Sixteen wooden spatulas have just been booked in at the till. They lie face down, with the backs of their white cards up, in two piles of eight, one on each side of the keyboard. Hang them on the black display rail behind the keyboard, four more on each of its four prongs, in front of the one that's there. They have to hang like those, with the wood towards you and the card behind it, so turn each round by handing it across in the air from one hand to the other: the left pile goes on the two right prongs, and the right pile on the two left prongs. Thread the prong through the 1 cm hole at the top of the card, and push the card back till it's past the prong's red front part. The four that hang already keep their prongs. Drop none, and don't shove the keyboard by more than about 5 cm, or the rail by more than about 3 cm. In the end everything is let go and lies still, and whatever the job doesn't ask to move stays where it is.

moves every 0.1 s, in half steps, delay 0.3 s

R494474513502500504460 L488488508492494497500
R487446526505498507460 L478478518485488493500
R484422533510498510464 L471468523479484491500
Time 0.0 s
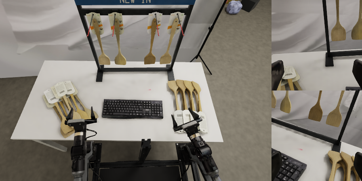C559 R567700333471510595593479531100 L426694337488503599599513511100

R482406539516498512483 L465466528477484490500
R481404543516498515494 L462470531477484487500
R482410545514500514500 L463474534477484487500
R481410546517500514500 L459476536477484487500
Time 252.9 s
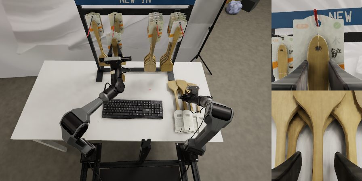C559 R594746382483582555598520500044 L475636402493463593600502508027

hold
hold
R502500501499500502460 L499500530
R502500501499500502460 L498500560498504499490
R502500501500500500471 L501500570
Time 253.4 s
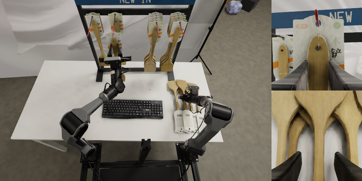C559 R594746382483582555598520501044 L475635402493463593600502508027

R503498502500500500485 L506504579497508500490
R503498502500500500486 L504502585500510500490
R503498502500500500486 L505502578500510500490
L503502579499510502490
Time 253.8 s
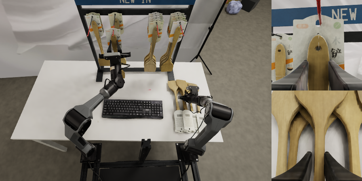C559 R593746382482582555598521501015 L474635410493464593600501508027

L505502583497508500490
L504500575497508500490
R491476498503494500490 L504502575499506502490
R481456495504488501490 L502504578
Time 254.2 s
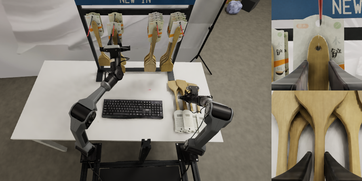C559 R593746382482582554598521501015 L474636423496464593600501505027

R465438483503478502490 L502504558499504502524
R453426475503472502490 L502506532499504502524
R457434476502474501490 L503504515499502502519
R453440473498478503490 L507506508
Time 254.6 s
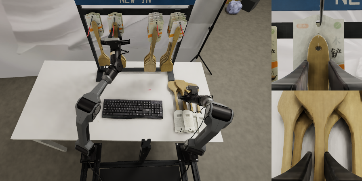C559 R591743381479582553597522505015 L474636435498464593600500503029

R444442468495478506490 L509510507
R445448469494480508490 L509512507495504503500
R440450473491484511490 L509514495495504503500
R432450476489488514490 L509514479
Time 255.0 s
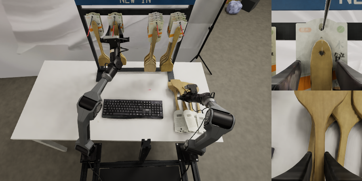C559 R584735376469582548595525518015 L473634437497463593600499503049

R435452482489492514490 L505512471
R435456489488496516490 L504502444500500503500
R434458493488500518490 L507494421505500504500
R434458496488502518490 L511492409505502507500
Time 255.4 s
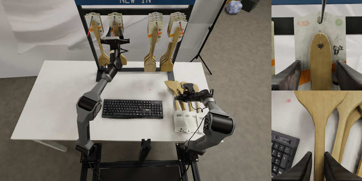C559 R574728371459583538591533525015 L473637436499466594600501502049

R434460499487504520490 L509496405507504513500
R433462503487504520490 L506502405509506520500
R433464503487506520490 L505508404510508523500
R452474503492504517490 L506504431510506516500
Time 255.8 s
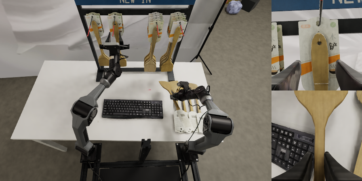C559 R564723369451582530587544522015 L474638425500466594600505502049

R451476504489506517490 L511506432510510516500
R444476506488506518490 L511510425511514519500
R435472507485508522490 L510516413511518522500
R431470504484508523490 L511518409513522523500
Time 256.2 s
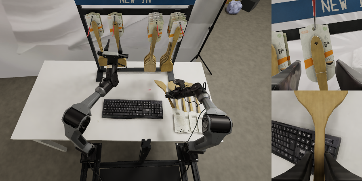C559 R555719369445580525583553517015 L474640413507463593599516499049

R428470501483506522490 L511520409513524523500
R430470501483506522490 L510520413512524520500
R430470501483506522490 L509520412512526517500
R429470500481508523490 L507520411510528516500
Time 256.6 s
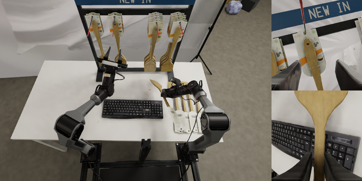C559 R547717369439577520579560510015 L475642401519461590596527491049

R432470499481508521490 L509518415509526515500
R431470496481506521490 L507516414509528515500
R430470495481506521490 L505516410509528515500
R431470494481504521490 L505518407507530513500
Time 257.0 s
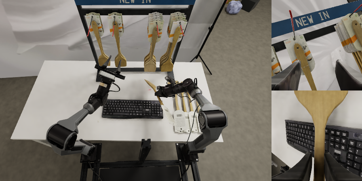C559 R535713369431571513572570500015 L477647386538460583589539479049

R432470492479504519490 L506516405507528513500
R435468489479504519490 L506516405507526513500
R433468488478504521490 L506516403507526513500
R451474491485504516490 L505512433505518509500
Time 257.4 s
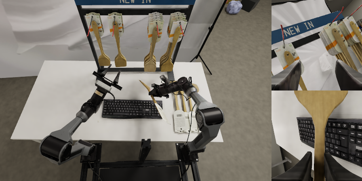C559 R525710368425566507565575490015 L477649372553460575582548468049

R452472490486502514490 L507516434505518509500
R447470486483502515490 L509520425506518512500
R437466483479502517490 L510524411506520515500
R452472487484502513490 L508518435503516510500
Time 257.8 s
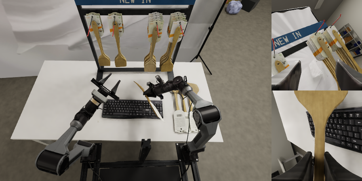C559 R516707366420561501559578480015 L478651359564461566574555461049

R452470487486502514490 L513524436503516510500
R446466485483502515490 L515530430504516511500
R437462480479502519490 L518536417506518515500
R451468484485502516490 L513526439504514511500
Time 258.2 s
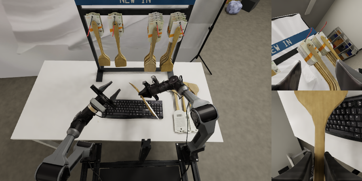C559 R508705363417556496555579472015 L479653348572464559566562457049

R450466486485502516490 L516532441503516512500
R447464489483502515490 L520534439503518512500
R445462489482502516490 L524538437502518514500
R452466487486502514490 L520534447501516511500
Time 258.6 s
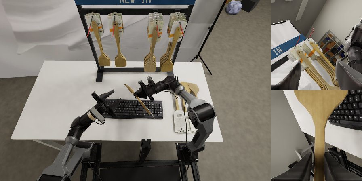C559 R500701360414550491550579464015 L481656336579467551557569456049

R456468491486502514490 L521528463500514510500
R461470494487504513490 L523524475501516508500
R466472498490504513490 L522520482499514507500
R470474499491504511490 L520518488499512507500
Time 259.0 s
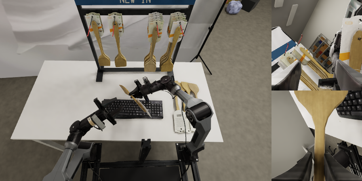C559 R493698359411544488545578457015 L484660328585472544548575454049

R474474500494504511490 L519516489498512506500
R476476501493504509490 L516514492499510504500
R476478501494504508490 L516512492499510504500
R476478501495504509490 L516508492501510506500
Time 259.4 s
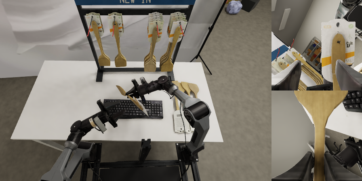C559 R488696358409540486542577452015 L487663325589475538542577452049

R479478501495504509490 L513508493500508503500
R485482503498504506490 L509506495499506502500
R491484505499504504490 L507504495
R493486505501504506490 L504502498
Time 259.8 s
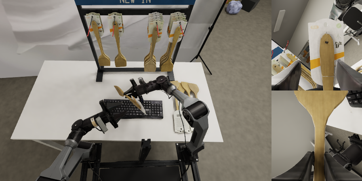C559 R485695357408537485540576449015 L489665324591478534537579451049

R495488506502504504490
R495488506
R496490505
R498492503
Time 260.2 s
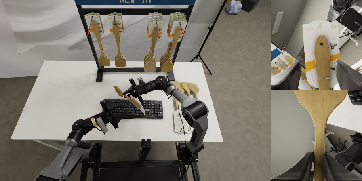C559 R485694357408536485539576448015 L490665323592479533536579451049

R499492502
R499494502
R500494500
R500496500
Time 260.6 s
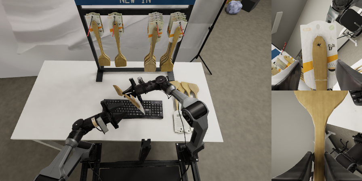C559 R484693358407535486537576447015 L490665323592479532535579450049

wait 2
L521494506501506493500
L537490511502510488500
L543486514504510488500
L526488513506504492500
L520490513504500495500
L520492513
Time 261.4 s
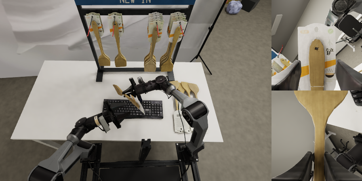C559 R484693358407535486537577447015 L494665324593476527536577447049

L521492512504500498500
L518494512
L517496511
L511496509
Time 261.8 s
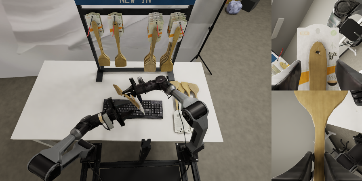C559 R484693358407535486537577448015 L498664326593473525537576446049

L511496509
L511496509
L511496509
L507498508
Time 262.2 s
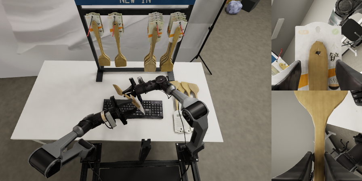C559 R484693358407535486537577448015 L501664327593473525537576447049

L502498504
hold
L500496500
L500496500
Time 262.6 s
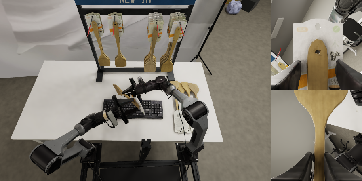C559 R484693358407535486537577448015 L503664329593473526537576446049

L500496500
L500496500503500500460
L500496500501500498460
L498498499501500498465
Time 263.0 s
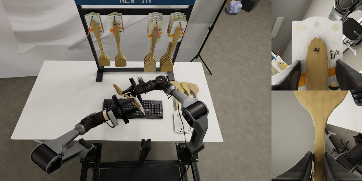C559 R484693358407535486537577448015 L503664329593474526537576446049

L498500499501500498474
L498498499501500498474
L498498499501500498474
hold
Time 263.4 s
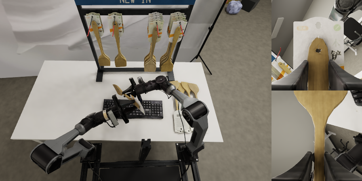C559 R484693358407535486537577448015 L503664329593473526537576447027

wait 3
R500500500500500500540
R500500500500500500540
R500500500500500500540
R500502500497500500540
R500504500498500499540
R500502500498500499528
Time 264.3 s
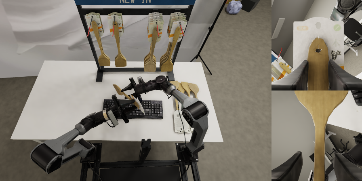C559 R484692358407535486537577448050 L503664329592472526538576447027

R500502500500500500512
hold
R500504497
hold
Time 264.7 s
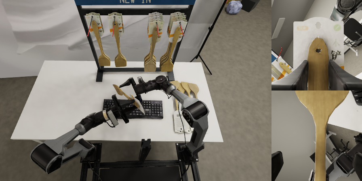C559 R484692358407535486536577448098 L503664329592472526538576447027

hold
R510504503
R521506506502500497500
R547514502510498487500 L483498518495492496490
R572520496515498478500 L465494534489484491490
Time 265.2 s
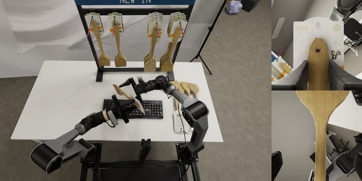C559 R484692358407535486536577448099 L503664329592472526538576447027

R584526490518496474500 L454492542487478487490
R588530486520496472500 L447480550485474480490
R589532481521494471500 L448472556487472477490
R582530481518494471500 L452470554487474477490
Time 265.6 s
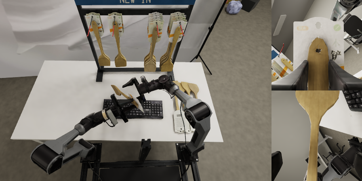C559 R490693359409541489541578452099 L500665332591472531541574447027

R583530479518494471500 L449466554489474476490
R587530480519496469500 L446464554490472474490
R583530482518496471500 L449464551492474475490
R586528482518496471500 L448458553492472475490
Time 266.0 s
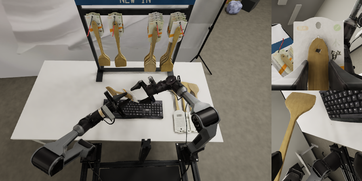C559 R504697357417555493553576462099 L493662340583466545555566449027

R589528481518496468500 L445452553493472474490
R586528482516498470500 L447450550494472475490
R587526480516498470500 L446446552494472475490
R592526481515498468500 L445444553494472475490
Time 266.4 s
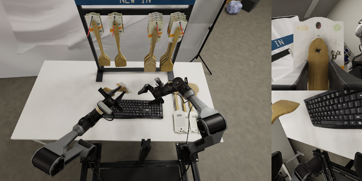C559 R517700354426567498564571471099 L486657348571460558569555453027

R588524483515498468500 L447446550493474477490
R589522484515498468500 L448448553492474478490
R593522482516498467500 L447452557487472477490
R589520484515498468500 L448458556488474480490
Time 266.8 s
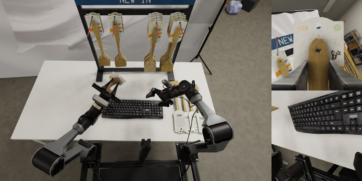C559 R530702352437577506575563479099 L477650357555454570582544464027

R591518483515498468500 L447464560486476479490
R593516482515500466500 L447468563483476479490
R591514483513500467500 L450470560483478479490
R593514482513498467500 L444472560482476478490
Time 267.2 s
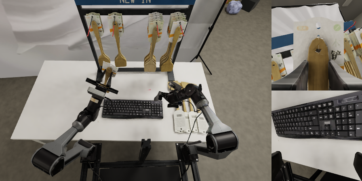C559 R543704350450585513584552485099 L469643365539453579591533475027

R595512481512498466500 L439472561483476476490
R589512481511498467500 L442474556485478478490
R590508480510498465500 L440472557486480476490
R594506478510498465500 L438472555486480476490
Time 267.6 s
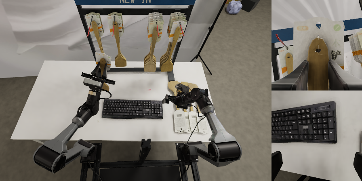C559 R557705347464591522592539490099 L461639375523456587597520484027

R589506479509498466500 L442472554487482477490
R590504474509498466500 L458480543492486484490
R588502473507498465500 L473488534495492491490
R584500475507498465500 L483492528497494495490
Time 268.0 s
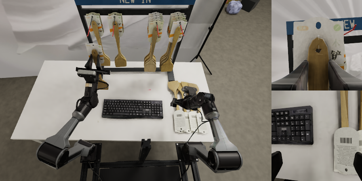C559 R570705345479594528597523494099 L451635384507461592600507496027

R559502480504500475500 L491492518
R551502481503500480500 L494492513
R546500483502500481500 L493492512
R545498485502500481500 L494492511
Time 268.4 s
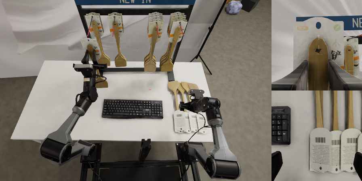C559 R581704341493594533600509496099 L447634389500464593600502501027

R541498487502502484500 L497492510
R534500489501502486500 L499492507
R530502491502502488500 L502492507503500500490
R529502492502502488500 L501490506
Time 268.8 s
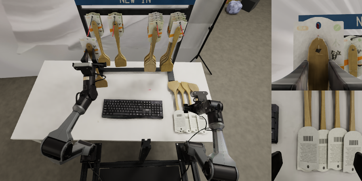C559 R588704339501593536600500497099 L445634391498465594600501503027

R529500492502502488500 L501488506
R528500494502502488500 L499486504
R525500494502502491500 L498484503
R520500498501502493500 L499484502
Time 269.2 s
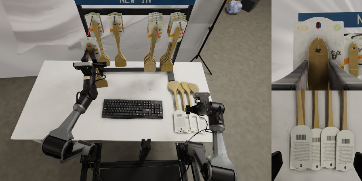C559 R592703337506593537600494497099 L445635392498466594600501503027

R513502500 L500484500
R510502500 L498486499
R510502500 L500486500
R510502500 L498488499
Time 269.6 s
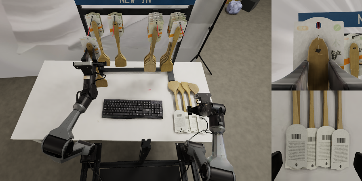C559 R594703336509592537600492497099 L445635393498466594600501503027

R507502501 L500492500
R506500502 L500496500
hold
hold
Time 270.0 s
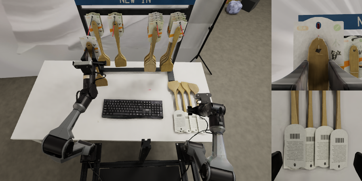C559 R595703336510592537599490497099 L445633393498465593600501503027

hold
hold
R489512527503498500460 L499500502
R479522552505498497460 L499500504497498500490
R470530570508498496460 L499502507
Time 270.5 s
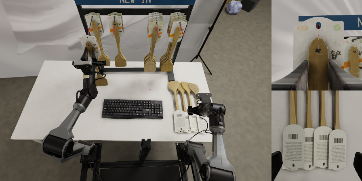C559 R595703336511592537599489496099 L445633393498464593600501503027

R477526551502498497477 L501504506
R478530554502498497490 L501506506
R474534561504498495500 L501506506
R468540572507498495500 L501506506
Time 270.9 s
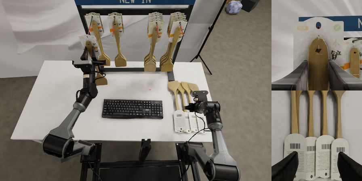C559 R592705344513590541599488496050 L445632393497464593600501503027

R476530553 L501506506
R477534551502498497500 L501506506
R475536557502496497500 L501504506
R470544570504496495500 L501504506
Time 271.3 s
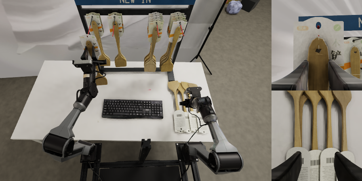C559 R589710353515589544599485497044 L445633394497464593600502504027

R479530552505498497500 L499506504
R478530554505498497500 L499506504
R477536561507496495500 L498506506
R471548572507496495500 L498506506
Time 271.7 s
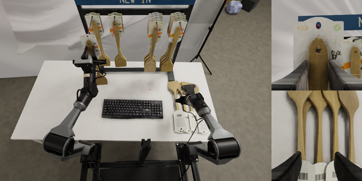C559 R585717362516588545599483498044 L445633395497464593600502504027

R479532552507498498500 L499506504
R481538549507498498500 L501506506
R484548549507498498500 L499506507
R482562555505498497500 L501506508
